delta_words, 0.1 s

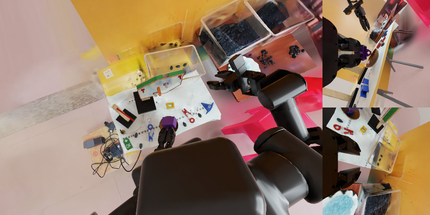R 275 740 364, -43 77 48, 74 0 67, 48. L 41 808 105, 19 28 94, -87 48 3, 9. Camera 900, 1 96 27, 100 -1 0

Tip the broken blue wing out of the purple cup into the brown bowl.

R right 0 tipaway 0 open 1 L left 6 up 3 away 4 tipnear 5 tipright 6 close 9
